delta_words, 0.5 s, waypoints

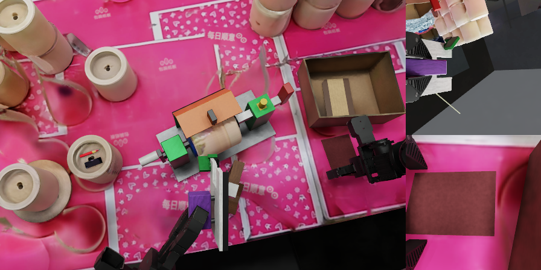R 444 1032 144, 0 100 0, 97 0 25, 102. L -8 656 14, 56 -27 78, 13 -91 -40, 24. Camera 1021, 0 97 25, 100 0 0

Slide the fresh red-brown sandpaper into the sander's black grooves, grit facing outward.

R left 1 up 5 tipaway 0 close 14 L right 0 close 24
